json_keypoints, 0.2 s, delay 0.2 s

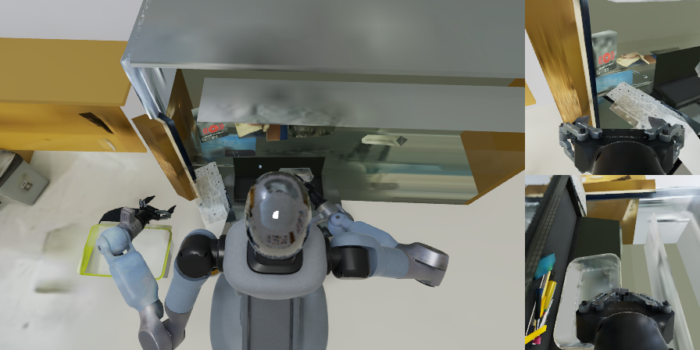R 445 -101 142, 80 60 -3, 4 0 100, 2. L 296 451 169, 76 -31 -57, -38 -93 0, 103. Camera -194 25 1354, 46 1 -89, 3 -100 0
{"right": {"points": [349.2, -173.3, 145.7, 444.7, -101.4, 130.7, 445.6, -101.3, 152.9]}, "left": {"points": [204.7, 488.8, 237.5, 272.5, 394.0, 169.5, 319.3, 508.1, 168.9]}}

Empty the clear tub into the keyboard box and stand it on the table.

{"right": {"points": [338.6, -173.7, 136.2, 435.5, -102.3, 132.0, 434.4, -102.4, 152.0]}}
